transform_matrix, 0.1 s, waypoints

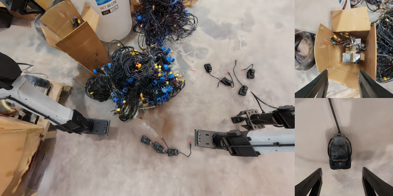R 123 -556 53, -2 3 -100, -96 -28 1, 63. L 435 472 465, 52 -10 -85, -61 -74 -29, 50. Camera 49 -2 738, 23 7 -97, 10 -99 -4
right matrix: 0.282 -0.959 -0.016 0.123 -0.959 -0.282 0.025 -0.556 -0.029 0.008 -1.000 0.053; gripper: 0.063
left matrix: 0.595 -0.611 0.522 0.435 -0.669 -0.737 -0.101 0.472 0.446 -0.289 -0.847 0.465; gripper: 0.050

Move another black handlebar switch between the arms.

right matrix: 0.297 -0.955 -0.015 0.125 -0.955 -0.297 0.019 -0.558 -0.023 0.009 -1.000 0.040
left matrix: 0.602 -0.613 0.512 0.436 -0.669 -0.737 -0.096 0.472 0.436 -0.285 -0.853 0.465
